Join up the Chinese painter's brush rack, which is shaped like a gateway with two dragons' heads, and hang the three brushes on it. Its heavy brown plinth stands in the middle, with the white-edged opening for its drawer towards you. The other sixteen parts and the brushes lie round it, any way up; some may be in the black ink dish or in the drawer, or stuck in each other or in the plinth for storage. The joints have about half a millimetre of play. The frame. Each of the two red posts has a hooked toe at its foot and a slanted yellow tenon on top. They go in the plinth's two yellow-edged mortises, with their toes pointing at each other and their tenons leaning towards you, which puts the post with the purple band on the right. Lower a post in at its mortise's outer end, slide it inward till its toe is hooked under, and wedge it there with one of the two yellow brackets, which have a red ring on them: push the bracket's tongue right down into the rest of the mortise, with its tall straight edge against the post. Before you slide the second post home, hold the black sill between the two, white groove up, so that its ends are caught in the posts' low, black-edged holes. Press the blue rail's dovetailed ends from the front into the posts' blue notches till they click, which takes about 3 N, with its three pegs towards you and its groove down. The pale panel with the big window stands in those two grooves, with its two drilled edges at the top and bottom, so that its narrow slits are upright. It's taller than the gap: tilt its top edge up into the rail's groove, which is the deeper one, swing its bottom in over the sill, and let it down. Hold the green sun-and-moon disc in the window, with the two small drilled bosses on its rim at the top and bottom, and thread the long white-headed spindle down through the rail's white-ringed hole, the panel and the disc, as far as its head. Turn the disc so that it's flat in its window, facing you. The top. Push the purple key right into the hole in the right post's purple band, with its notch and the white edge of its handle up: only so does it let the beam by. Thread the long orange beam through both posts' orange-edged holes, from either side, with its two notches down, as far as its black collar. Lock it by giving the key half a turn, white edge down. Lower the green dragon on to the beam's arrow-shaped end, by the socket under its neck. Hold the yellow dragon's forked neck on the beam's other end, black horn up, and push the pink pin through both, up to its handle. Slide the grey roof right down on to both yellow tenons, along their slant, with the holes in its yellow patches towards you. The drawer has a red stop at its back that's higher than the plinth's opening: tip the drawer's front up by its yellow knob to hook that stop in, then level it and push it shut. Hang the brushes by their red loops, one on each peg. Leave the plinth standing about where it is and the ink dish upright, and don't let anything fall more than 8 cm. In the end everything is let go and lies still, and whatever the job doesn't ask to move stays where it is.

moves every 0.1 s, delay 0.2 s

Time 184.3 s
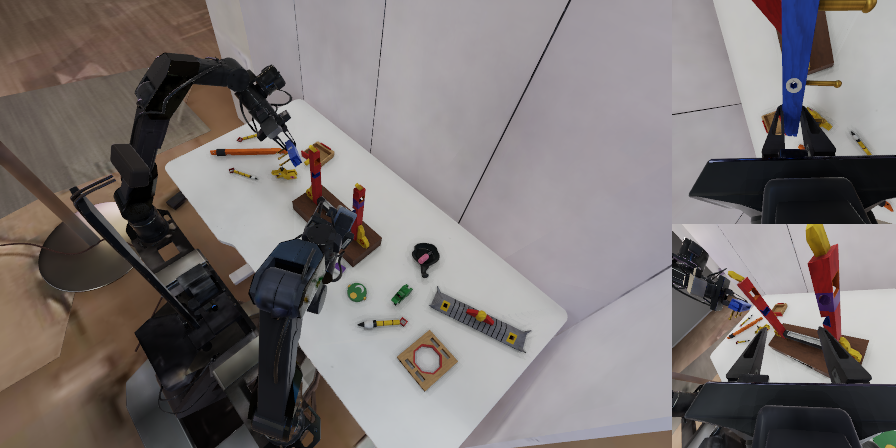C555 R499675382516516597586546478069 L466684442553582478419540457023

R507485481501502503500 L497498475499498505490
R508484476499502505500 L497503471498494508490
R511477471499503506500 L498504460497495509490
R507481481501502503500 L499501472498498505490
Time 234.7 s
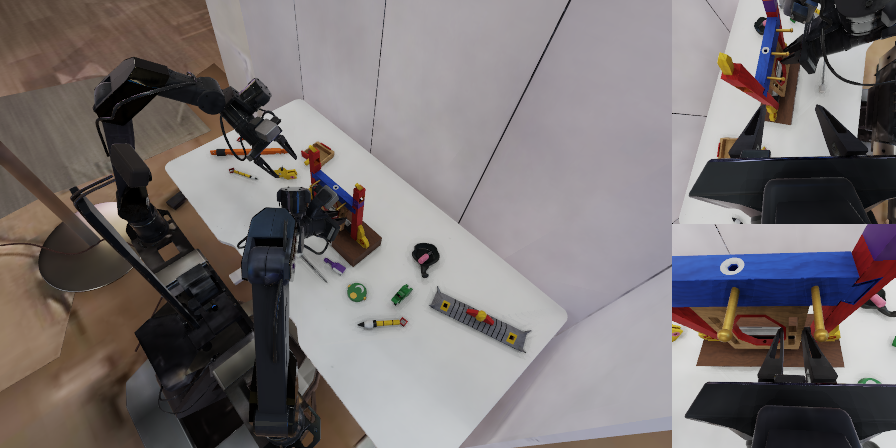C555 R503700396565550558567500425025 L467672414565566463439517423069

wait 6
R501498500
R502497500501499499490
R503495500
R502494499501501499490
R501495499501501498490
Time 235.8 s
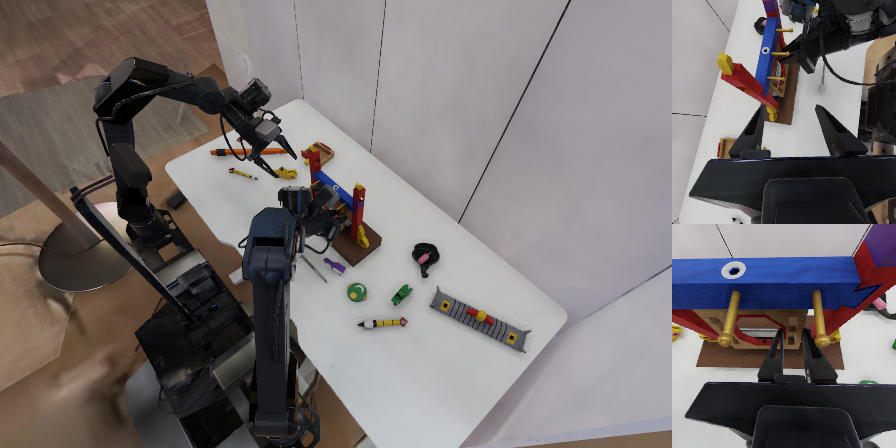C555 R504699396564549559567500426025 L467672414565566463439517423069

R500494500
R500495501502500498490
R500494501503500498490
R499495500503500498490
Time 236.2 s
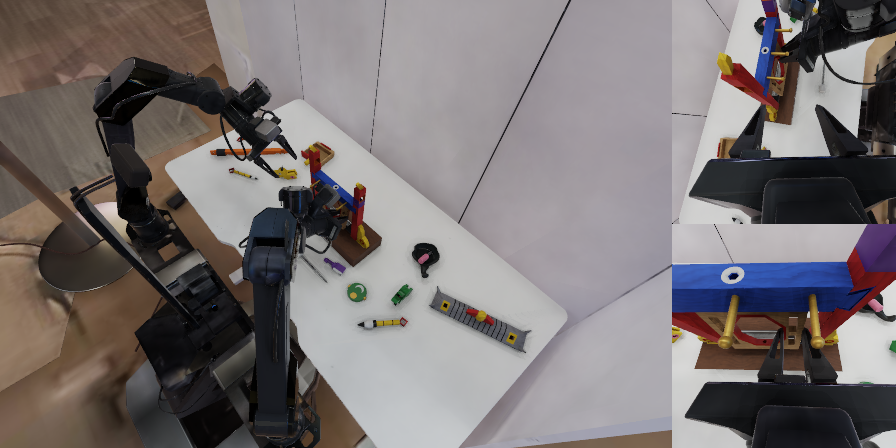C555 R505698396565548558567499426025 L467672414565566463439517423069

R499497499
R499498500
R499497500501500499490
R499498500
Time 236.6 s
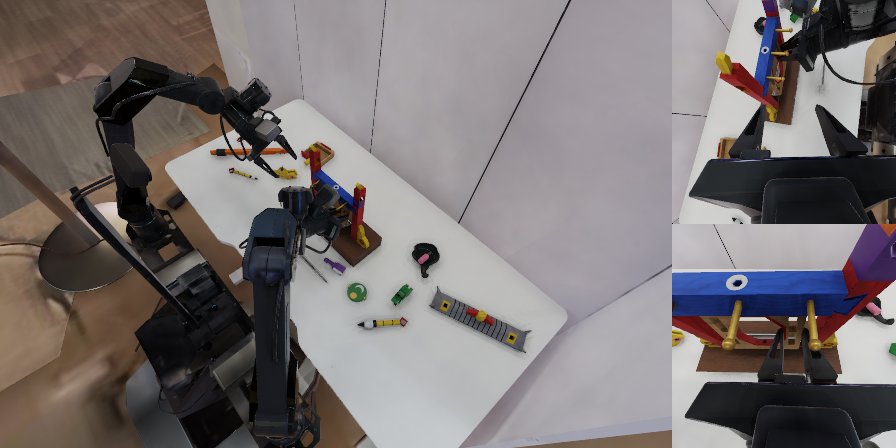C555 R505697396566546560567500426025 L467672414565566463439517423069

R499498500502500498490
hold
hold
hold
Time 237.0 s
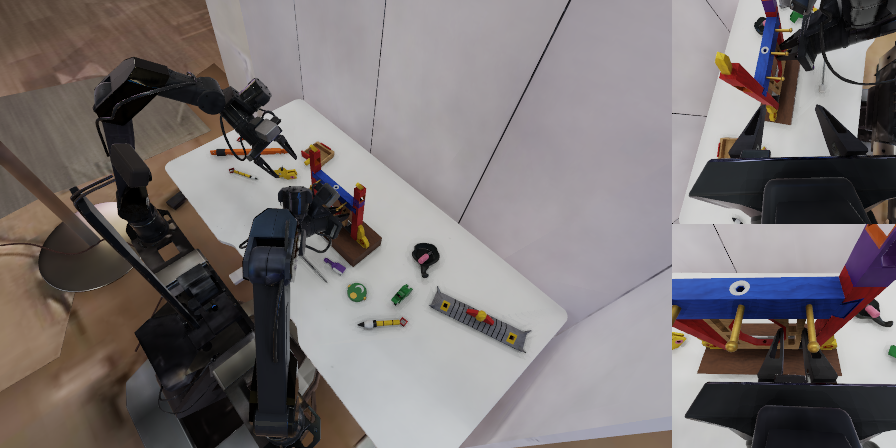C555 R505696396567543560567500426025 L467672414565566463439517423069

hold
hold
hold
hold
hold
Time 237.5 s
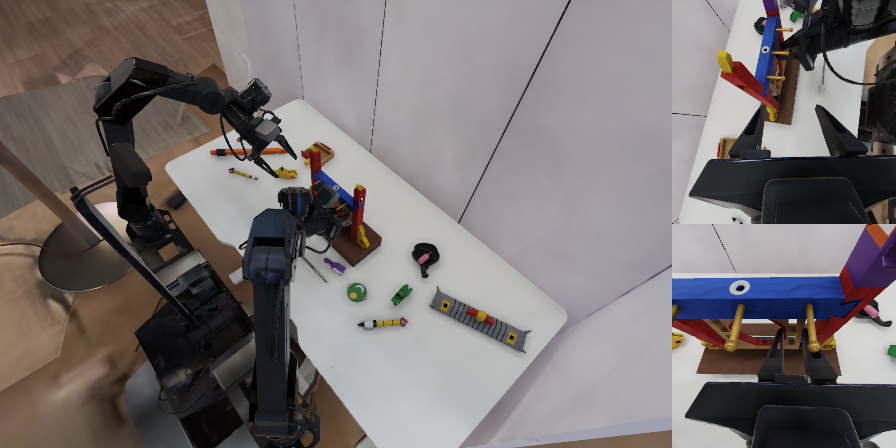C555 R505696396567543560567500425025 L467672414565566463439517423069

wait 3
R500500500501500499490
R500499500501500498490
R500499501502500498490
hold
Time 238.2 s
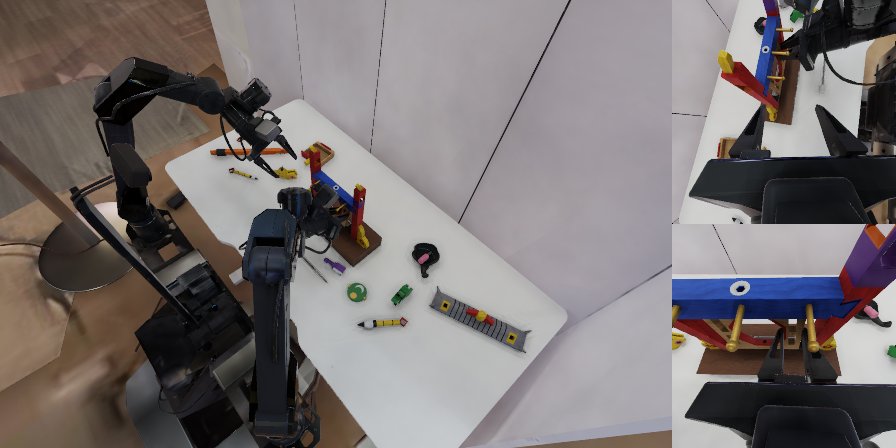C555 R505696396568542561567500425025 L467672414565566463439517423069

R501500501502500498490
hold
R501500500502500498490
R501500500502500498490
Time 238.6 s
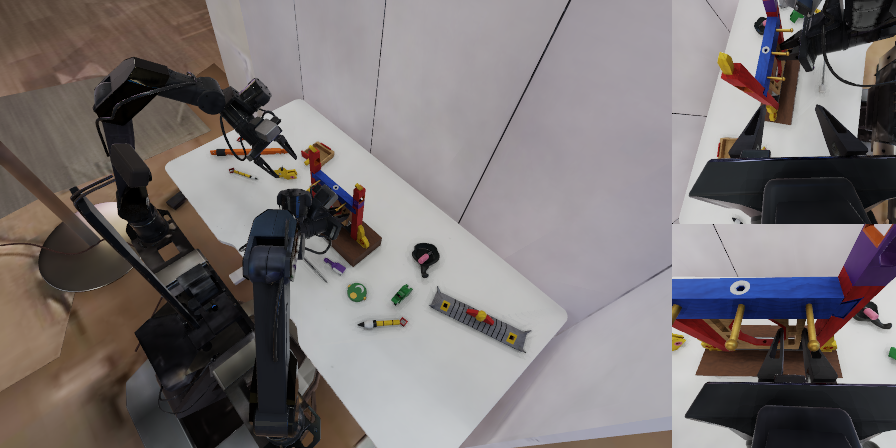C555 R505696397568539561567500426025 L467672414565566463439517423069

R501500501502500498490
R500500501502500498490
R500500500502500498490
R501500500502500498490
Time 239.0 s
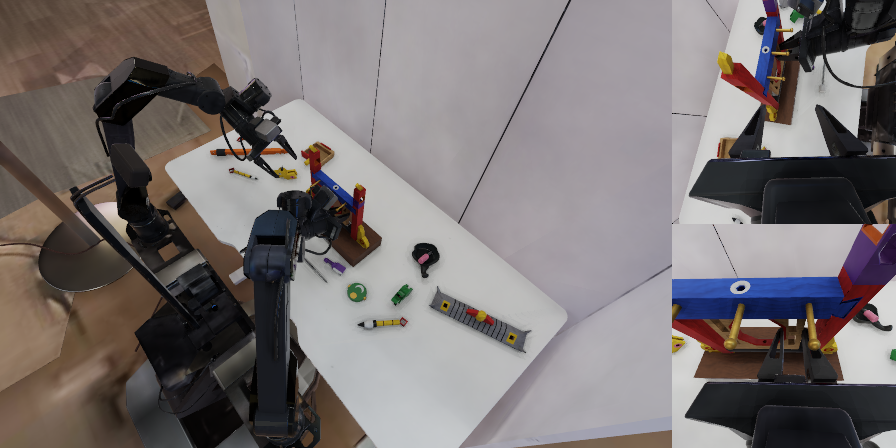C555 R506696397569536562567500426025 L467672414565566463439517423069

R501501501502500498490
R501500501502501498490
R501500501502501498490
R501500501502500498490
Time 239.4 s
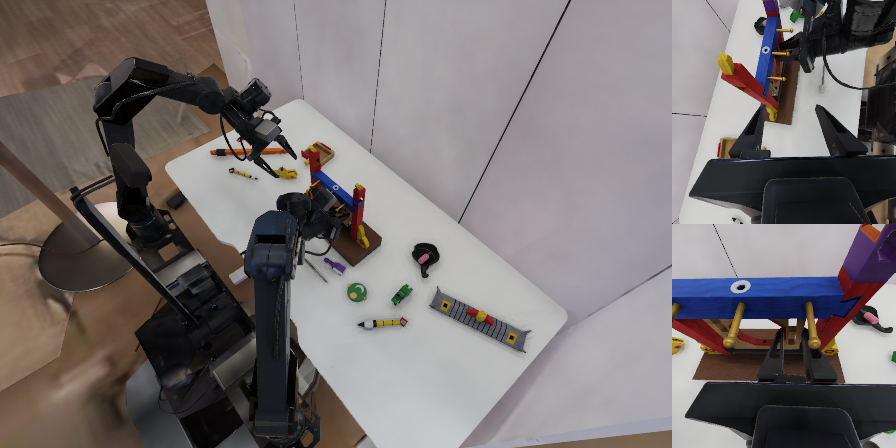C555 R506696397570533563567500425025 L467672414565566463439517423069

R501500501502500498490
R501500500502500498490
R501500500502500498490
hold
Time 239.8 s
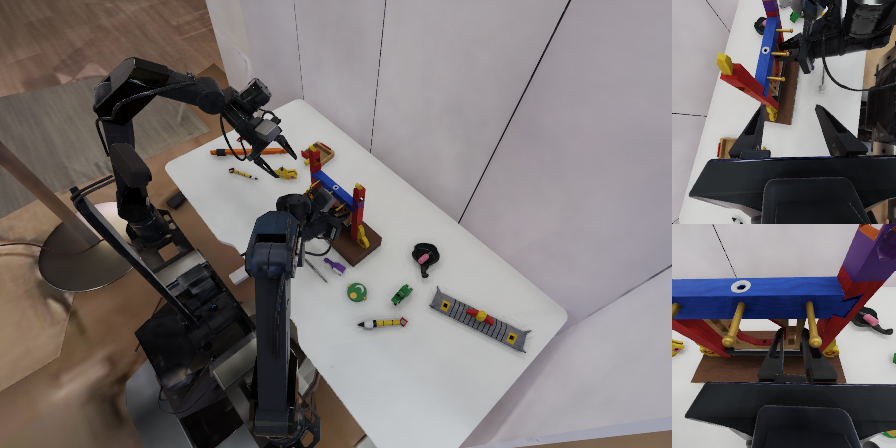C555 R506696397571530564567500426025 L467672414565566463439517423069

hold
hold
hold
hold
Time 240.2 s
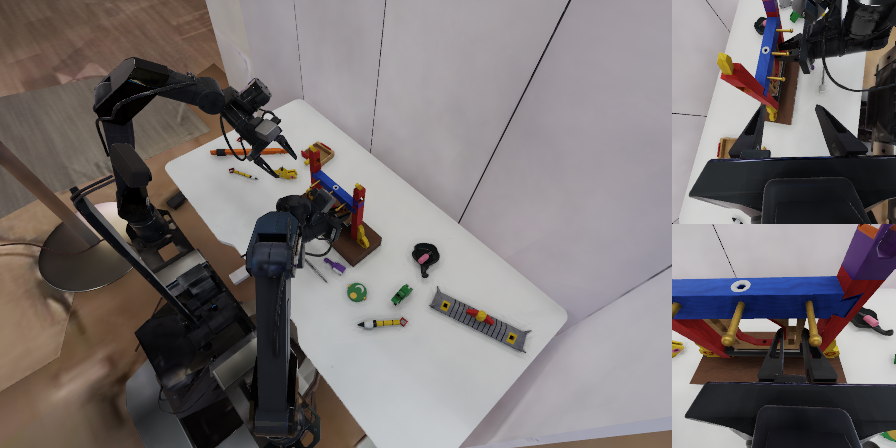C555 R506696397571529564567500426025 L467672414565566463439517423069

hold
hold
hold
hold
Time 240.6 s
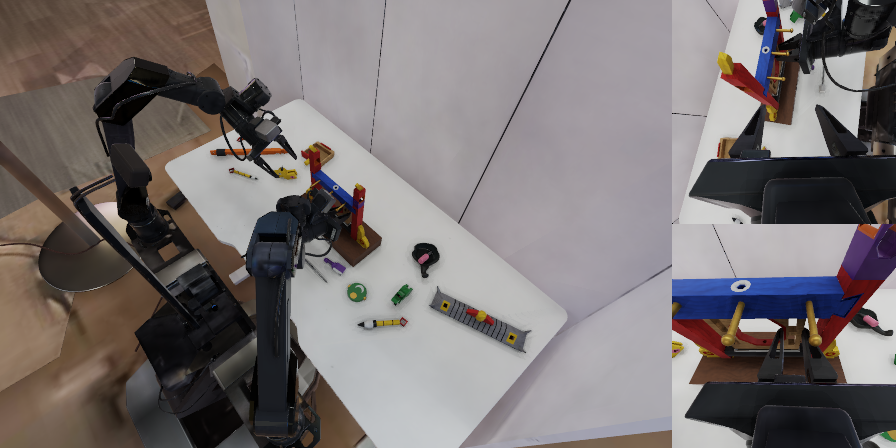C555 R506696397571529564567500425025 L467672414565566463439517423069

hold
R500501500
R500502501
R500503500
R500504500
R499502501
R499502501499500501490
R500502500
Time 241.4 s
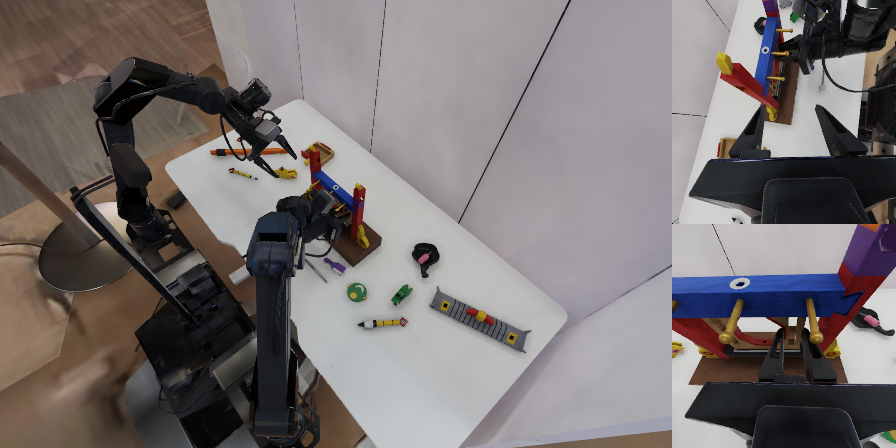C555 R506697398571528564567501425025 L467672414565566463439517423069

R500502500499500499490
R500502500500500500490
R499502501
R499502501
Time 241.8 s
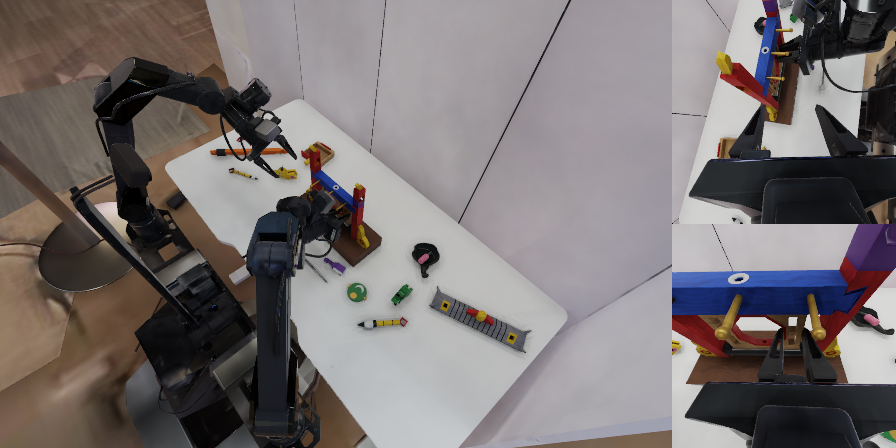C555 R506698397572529564567500425025 L467672414565566463439517423069

R500504500
R500504500
R500503500
R499502500
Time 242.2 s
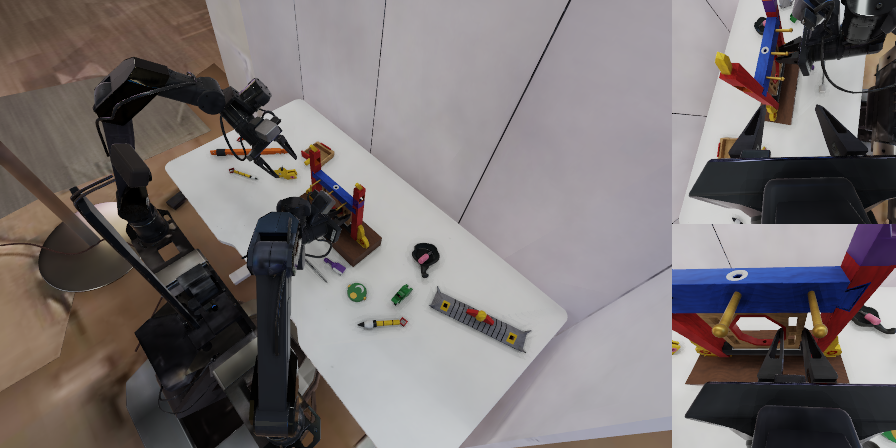C555 R506698398572529564566500425025 L467672414565566463439517423069

hold
R500502500
R500502500
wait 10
R500501500499500500515
R500501500499500500515
R500501500499500500513
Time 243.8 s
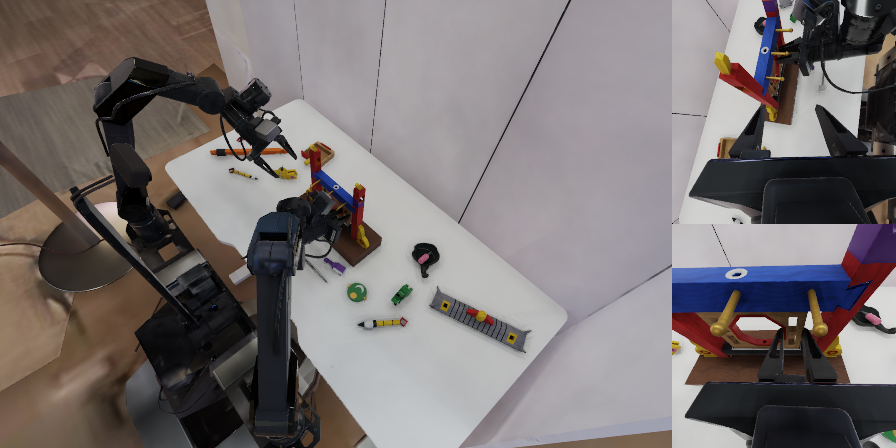C555 R506698398572529564566501425025 L467672414565566463439517423069

R500496501
R500496501
R499497500
R500498500
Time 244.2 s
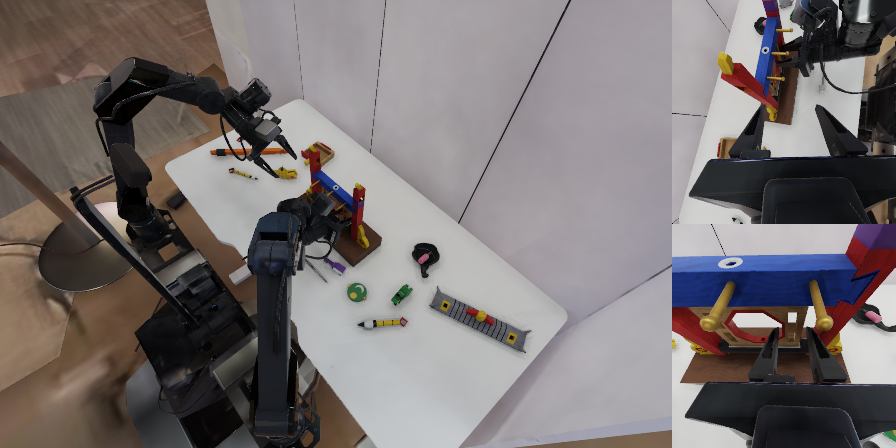C555 R506700397572530563566500425038 L467672414565566463439517423069

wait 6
R489495491
R479491482
R479493478498500504500
R487499479495501508500
R498502478493503512532
R504502477492504514532
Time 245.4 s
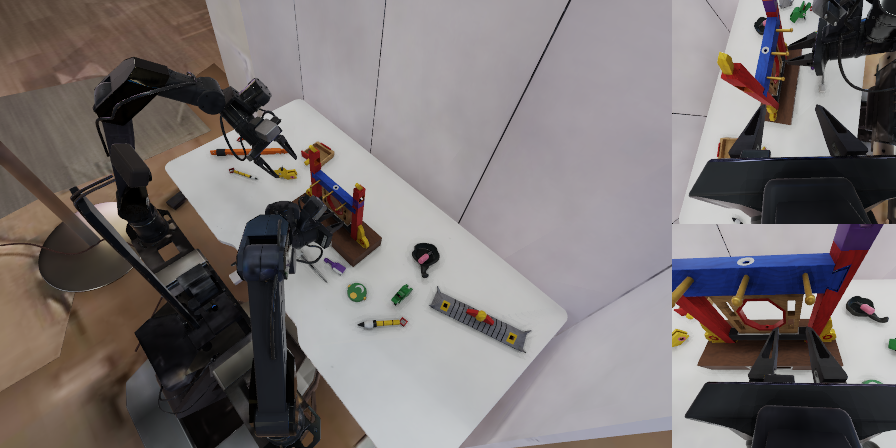C555 R500698390571535561565501424038 L467672414565566463439517423069

R508501478492505515519
R509501479492506515500
R509502480492505515500
R509503480492505515500
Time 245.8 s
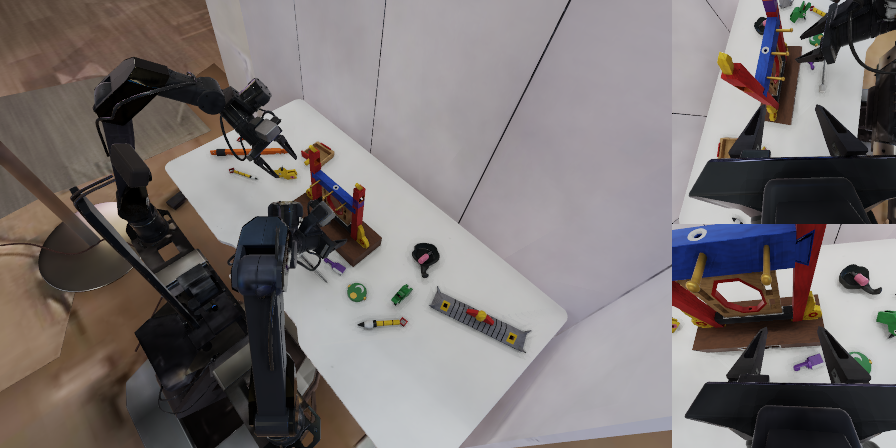C555 R501700381564557552560505420069 L467672414565566463439517423069

R510503481492506514500
R510504481492505514500
R510505482492505515500
R511506481492506515500
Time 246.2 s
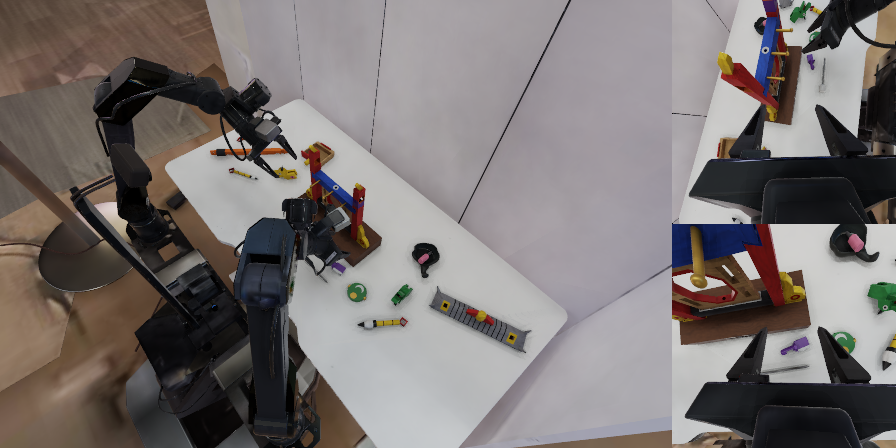C555 R503703373553575540554507416069 L467672414565566463439517423069

R511507481491506515500
R510508481491506515500
R511509481491505515500
R511509481491505515500
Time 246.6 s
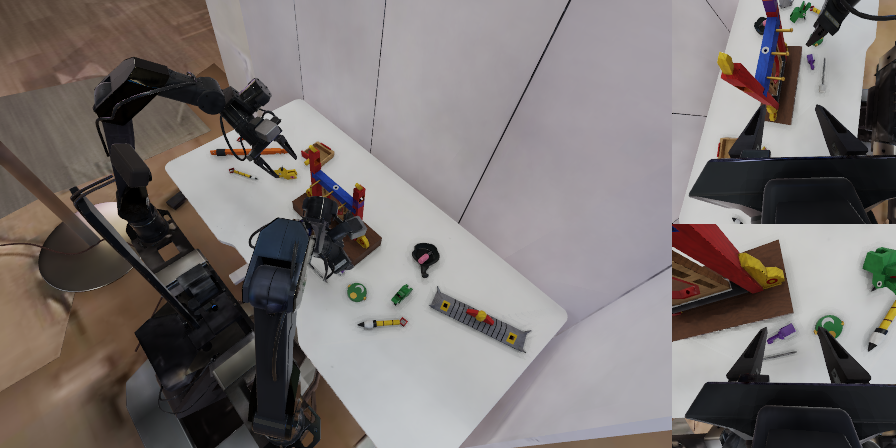C555 R506705365537589527547507412069 L467672414565566463439517423069

R512511480491505515500
R512511482491505515500
R511512483491505514500
R510511486493505512500
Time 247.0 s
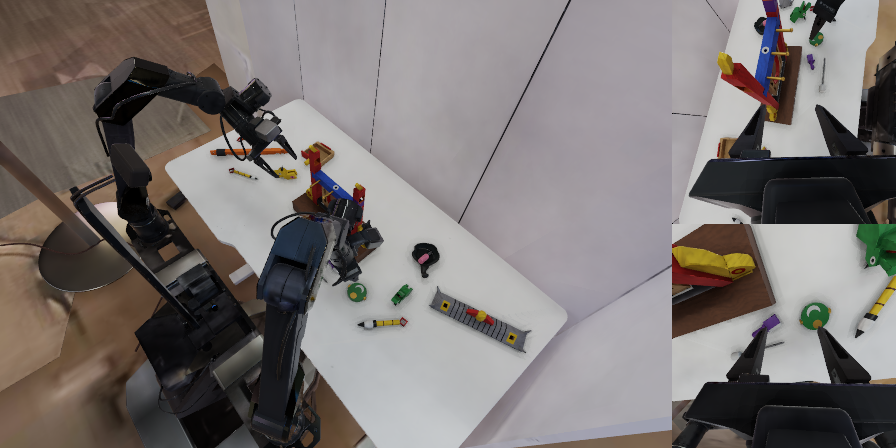C555 R509709358518597514540505409069 L467672414565566463439517423069

R508510488494504509500
R505507493496503505500
R503507496497502504500
R502507496498501504500
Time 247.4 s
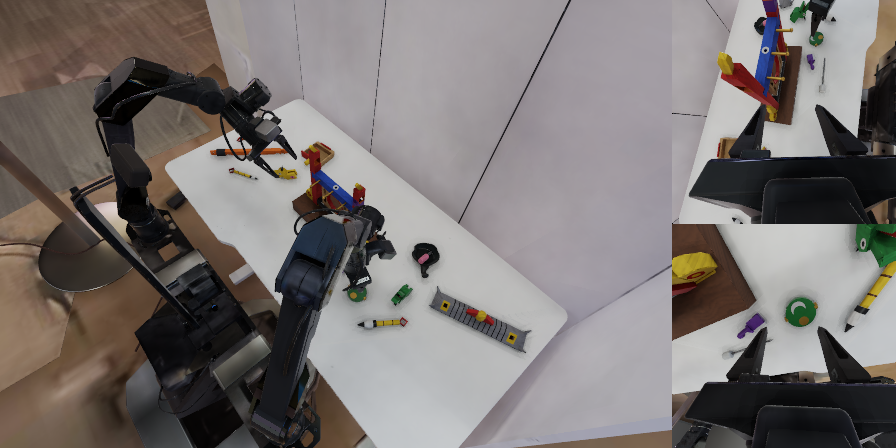C555 R511712353506600505535502406069 L467672414565566463439517423069

R504508495498501504500
R504508495498501504500
R503508496498501504500
R503508496498501503500
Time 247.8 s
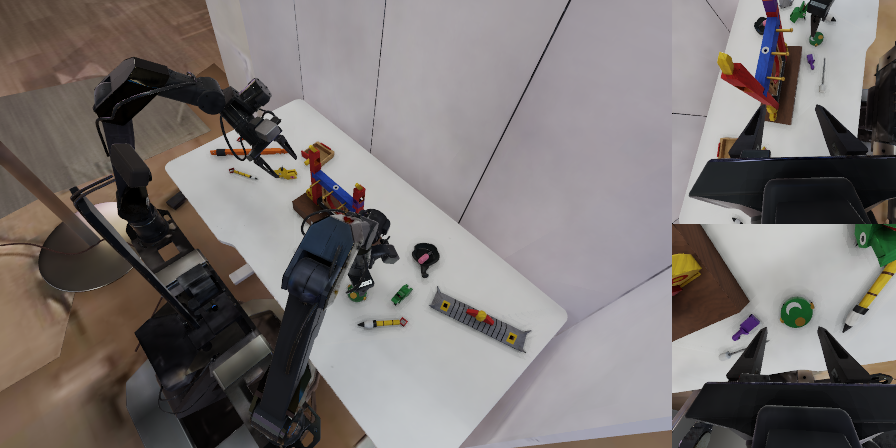C555 R512714352501600503534502406069 L467672414565566463439517423069

R502505498
R501503499
hold
hold
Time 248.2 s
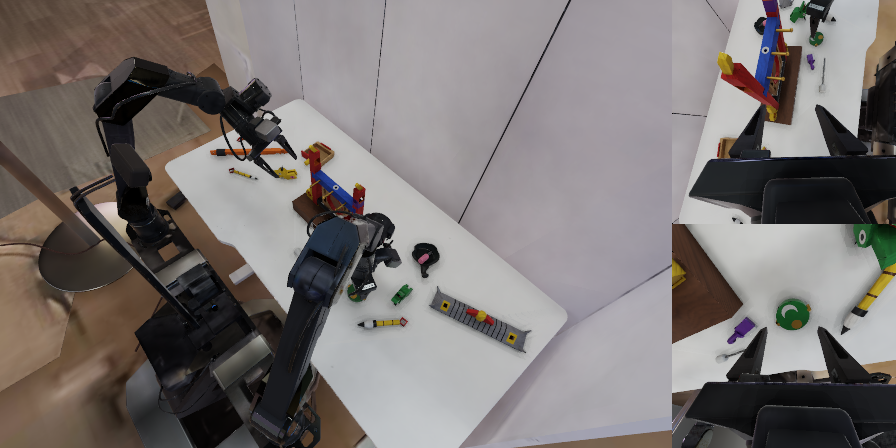C555 R513716351499600501533501406069 L467672414565566463439517423069

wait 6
R500507499499502501500
R500513499498502501500
R500516498
R500514498
R499511498
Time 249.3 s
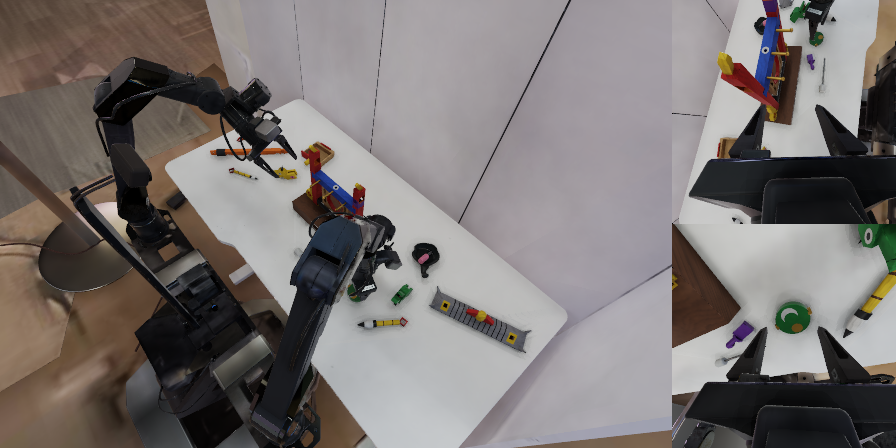C555 R513720351497600500532501405069 L467672414565566463439517423069

R500509499
R500508499
R499508499
R499508499
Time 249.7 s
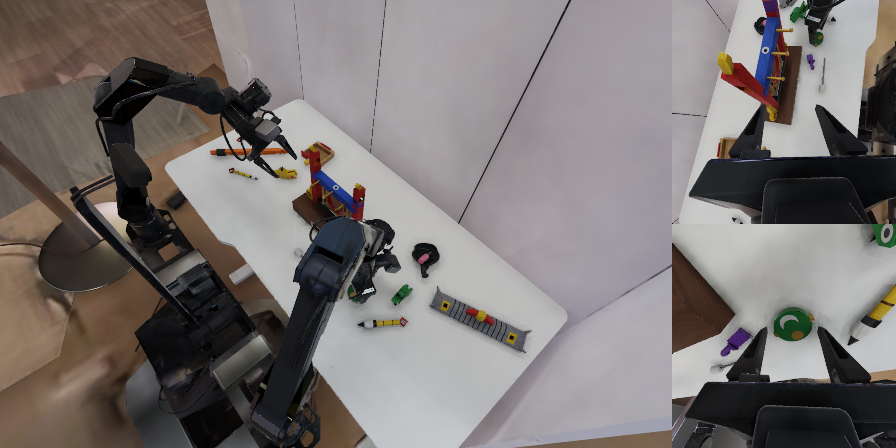C555 R513723351497600500532501405069 L467672414565566463439517423069

R499507499
R499504499499501500460
R499501499499501500460
R499500500500500500460
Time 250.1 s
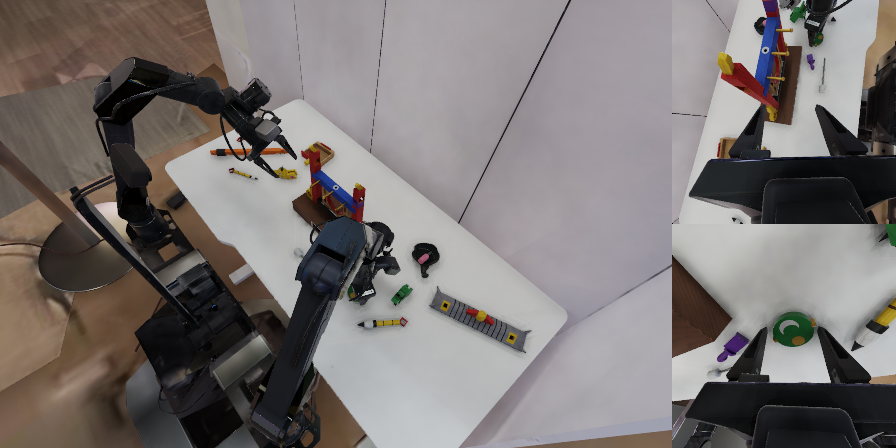C555 R513725351497600499531500405056 L467672414565566463439517423069

R499500500500500500460
R500500499500500500460
R500500500500500500460
hold
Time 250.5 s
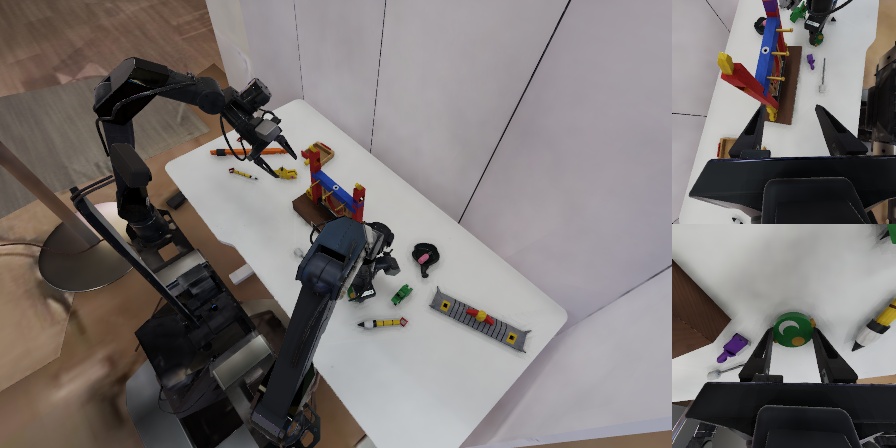C555 R513725350497600499531500405052 L467672414565566463439517423069

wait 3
R500487500 L501498493504500498500
R501474501 L502495486507499496500
R499467499502498501490 L504498473511499493460
R498465497503495501490 L506503465514500492460
R498476494502496501490 L503506470509501495469
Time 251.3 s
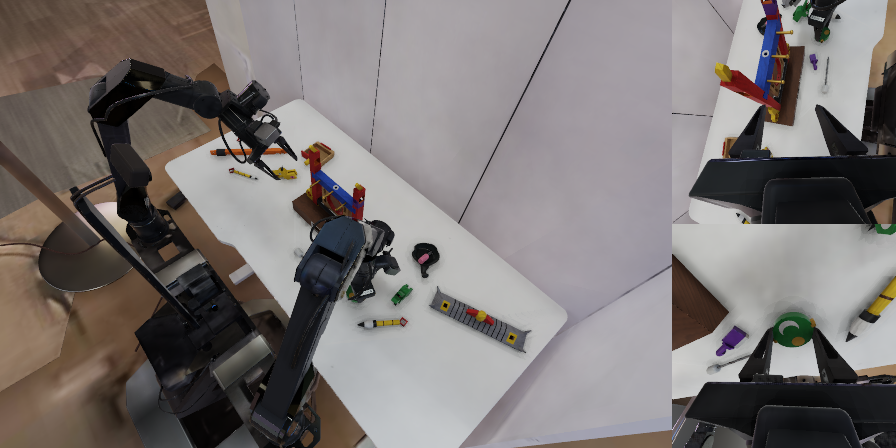C555 R512719350496600498532500405052 L469671411570566472442528423057

R496476491502495502490 L504507471509501495489
R492473484502492504490 L507508473512499494500
R492474484502493504490 L505508469510501495500
R491474483503493504490 L505510469510500495500
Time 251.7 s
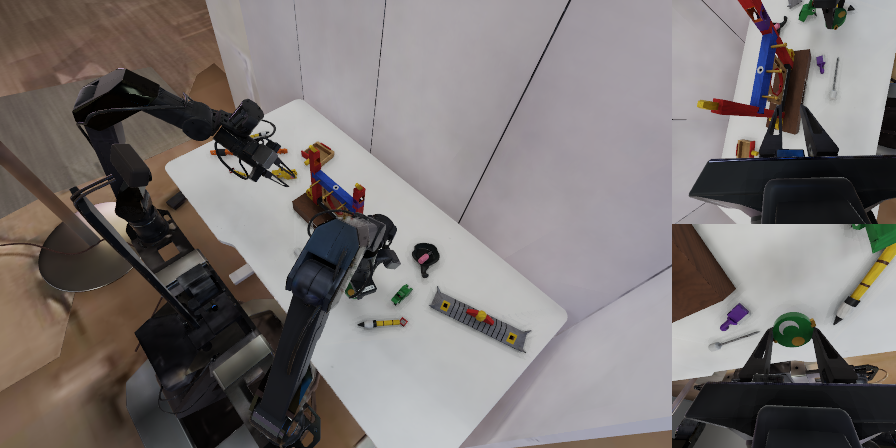C555 R510710345492600499541503409052 L472674400575564483446545429027

R489474480503490505490 L507512467513499494500
R491477482502492503490 L505512469510501496500
R497487491 L506515468510502496500
R499496498 L509513470513500494500
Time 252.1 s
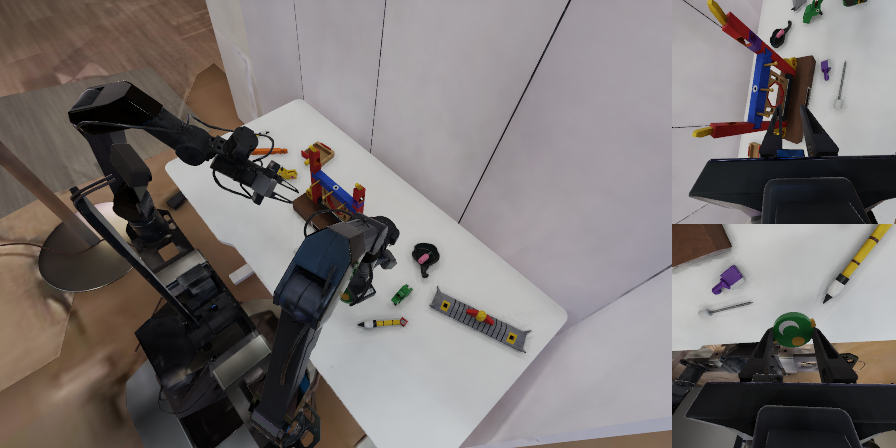C555 R506700339486599501551508415052 L474677388580559493451559436027

L506513470511501496500
L506514469511501496500
L510512468513500494500
L508512469511501495500
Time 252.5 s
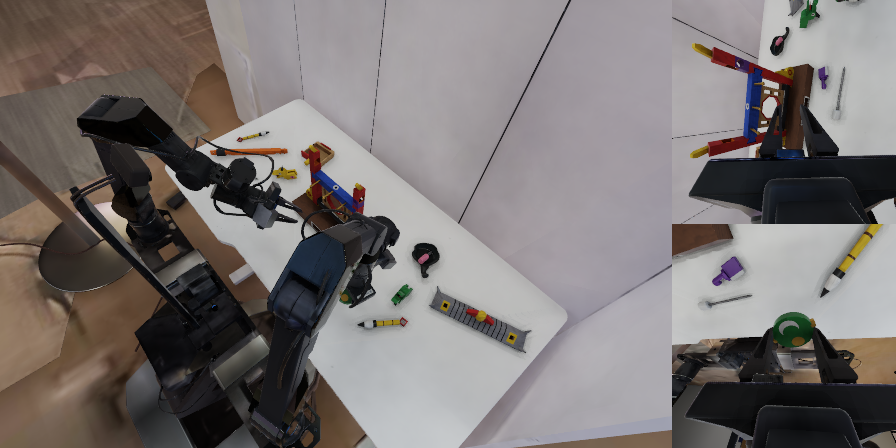C555 R506699338487599501552508415052 L478680380585552505458573445027

L508515469511501496500
L511512468513499493500
L509511470510500494500
L508515468511501496500
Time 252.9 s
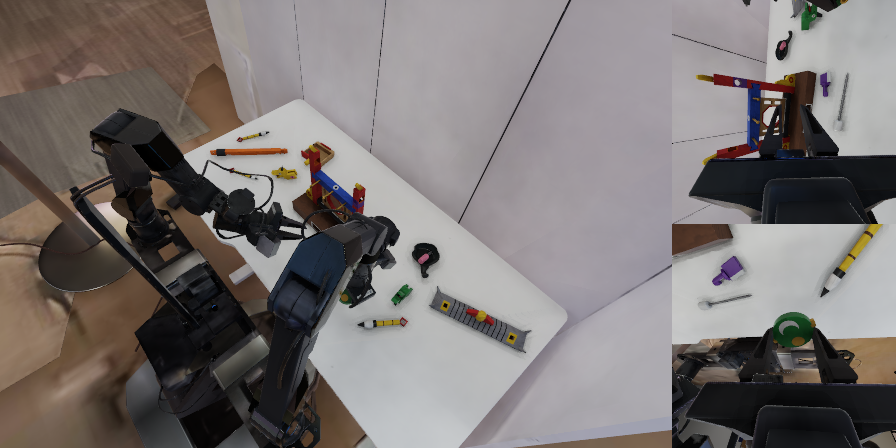C555 R506699338486599501552508415052 L481684369589543515466584458027

L511513468513500494500
L511510471510500494500
L509515470511500495500
L512514469513499494500
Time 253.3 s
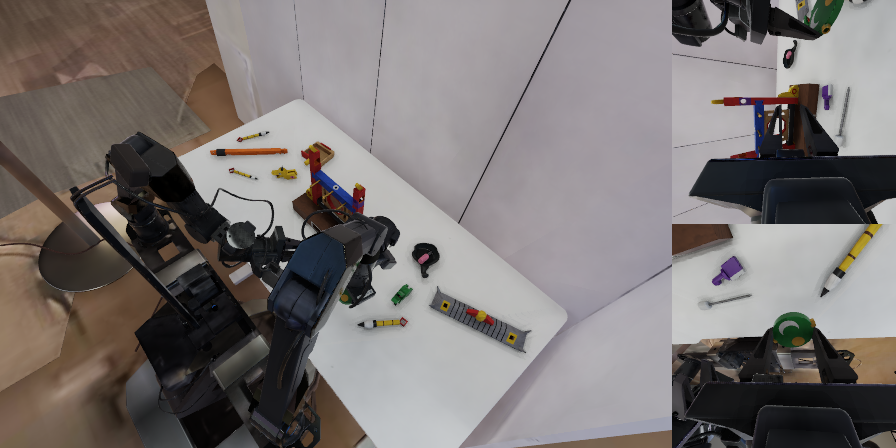C555 R506699338486599501552508415052 L484688357592534520472592472027

L511512472510500494500
L509514473509500496500
L510511478509499495500
L511508479507499495500
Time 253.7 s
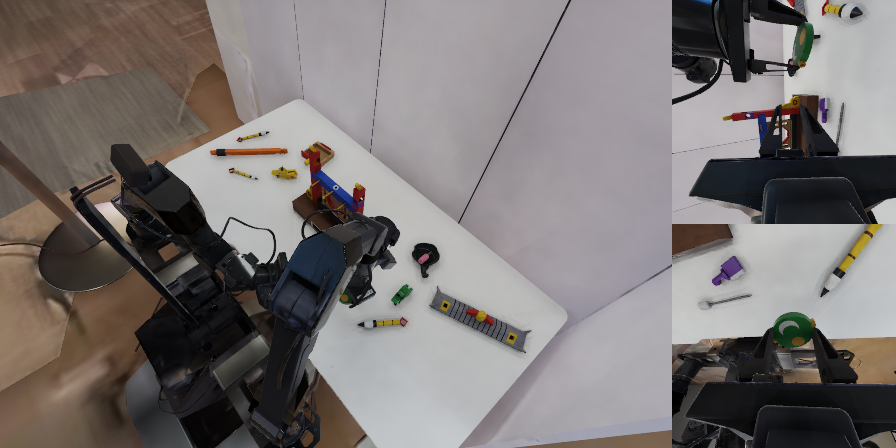C555 R506699338486599501552508415052 L488693348593524526479597487027

L508510482506500497500
L505507488505500498500
L506504491503500497500
L506503493503499498500
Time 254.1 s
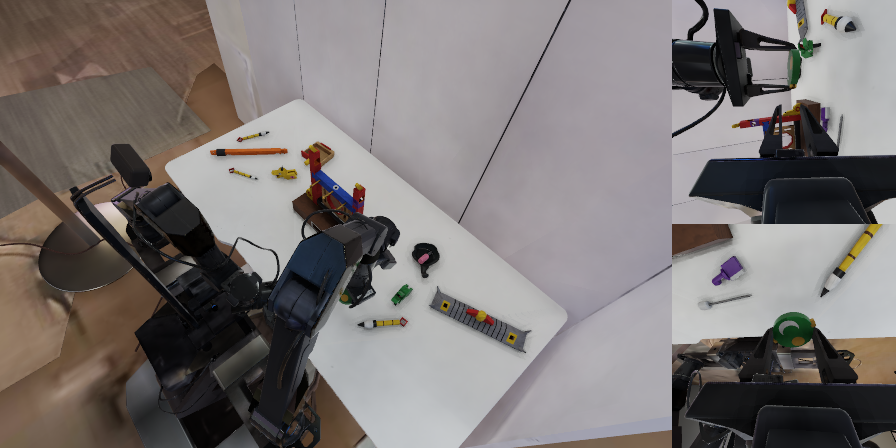C555 R506699338486599501552508415052 L492695342594516529484599496027

L506504494503499498500
L506504494
L506504494502500499500
L505503494503500499500
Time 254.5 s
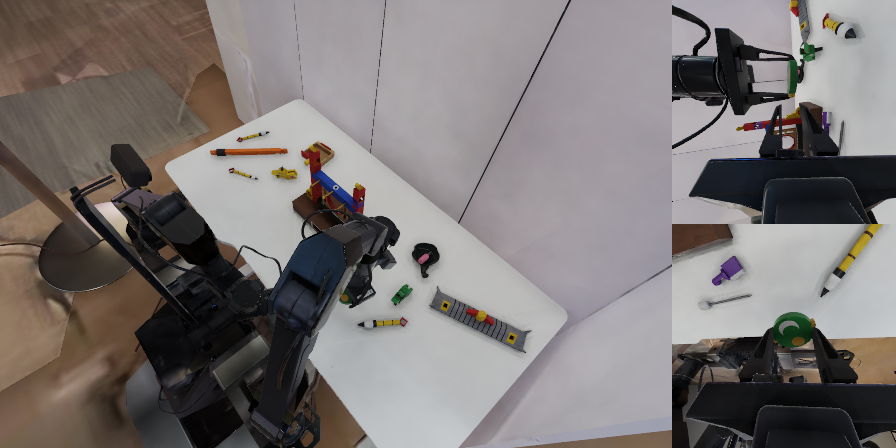C555 R506699338486599501552508415052 L494696339595513530487599499027

L504503495503500498500
L502502497
L501502499
hold
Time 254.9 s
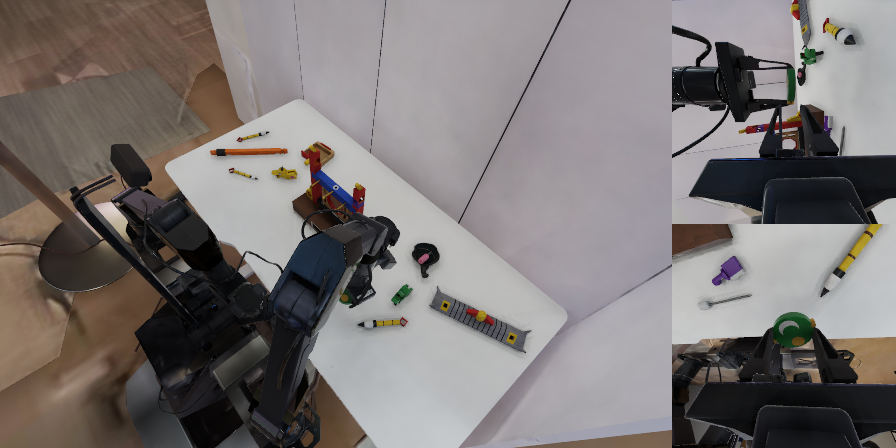C555 R506699338486599501552508415052 L495697338595510530488599502027

hold
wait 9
L507501503499499501500
L513502505
L514502505
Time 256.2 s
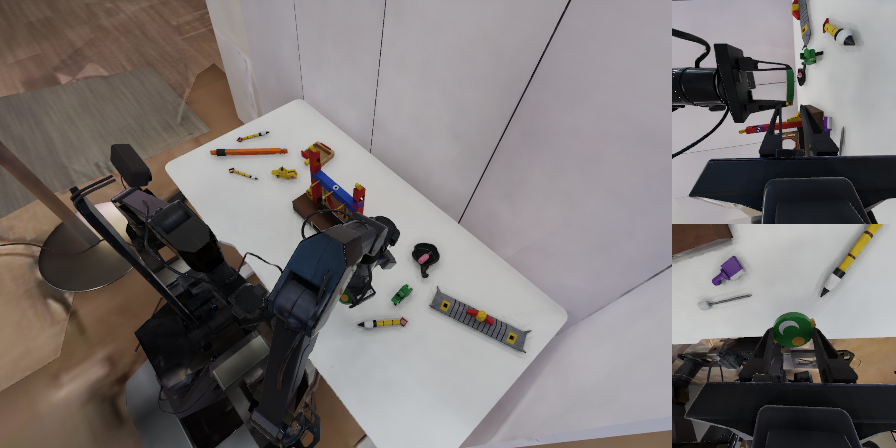C555 R506699338486599501552508415052 L496697337595510530488599503027

L513502507
L511502505
L509501504
L509502504
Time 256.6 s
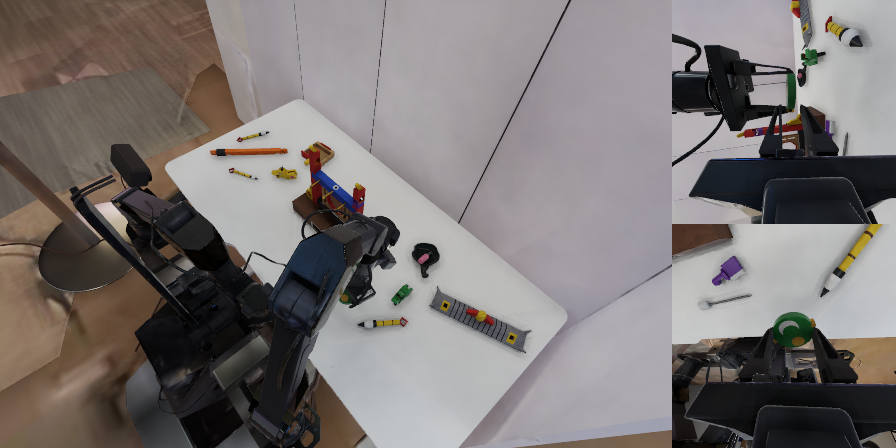C555 R506699338486599501552508415052 L500697339594511531488599502027

L509502503
L509502503
L507501503
L504501503501500501473
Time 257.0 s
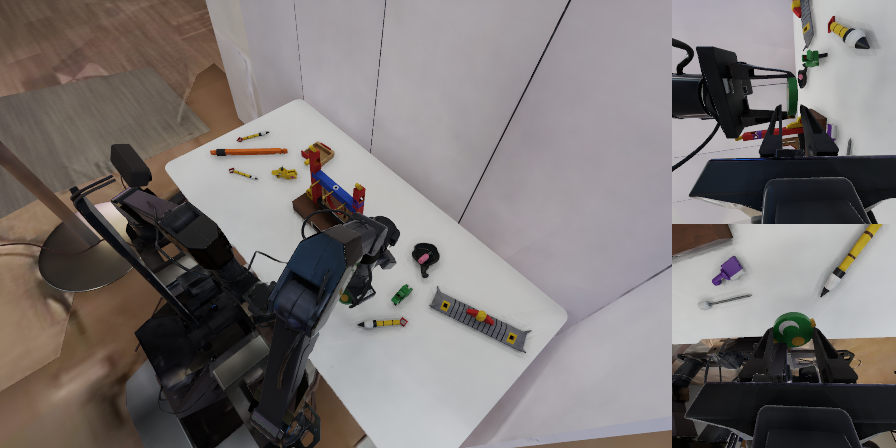C555 R506699338486599501552508415052 L503698340594511531488599501027

L502501502501500501473
L501501501500500500486
L501501501500500500491
L501501501500500500491
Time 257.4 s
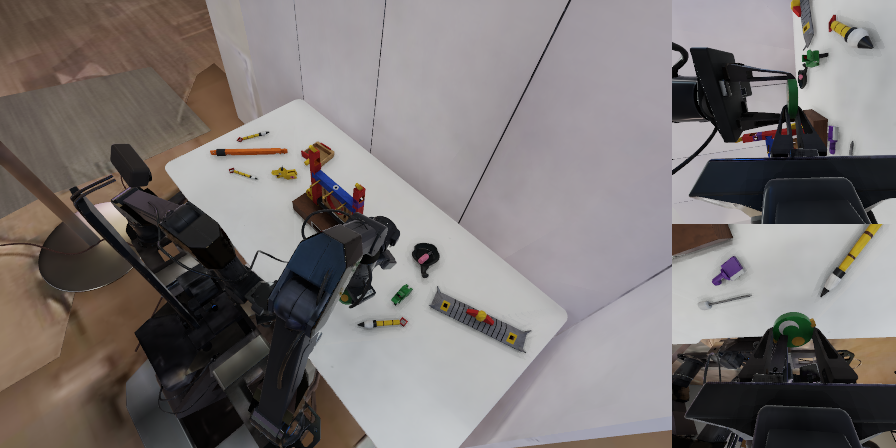C555 R506699338486599501552508415052 L504698340594511531488599502010

L501501501500500500491
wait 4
R500500500500500501514
R500500500500500501513
R499500499500500500511
L499498499
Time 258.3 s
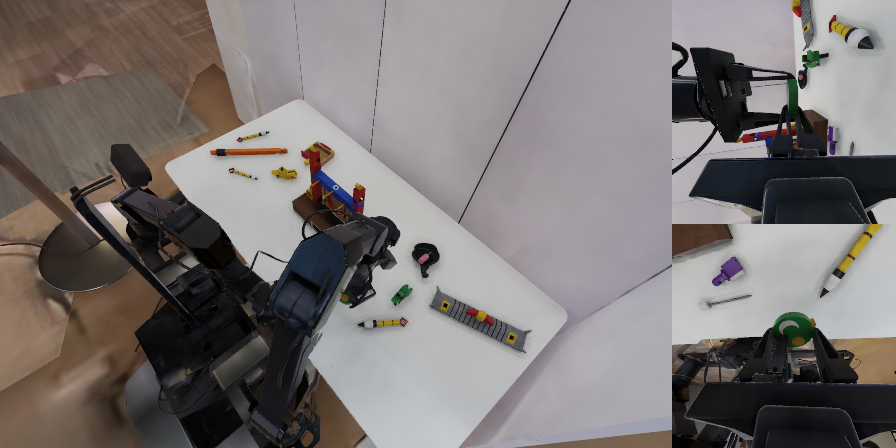C555 R505699338485599501552509415062 L504698341594511531488599502010

L499497498
L499498498
L499498499
hold
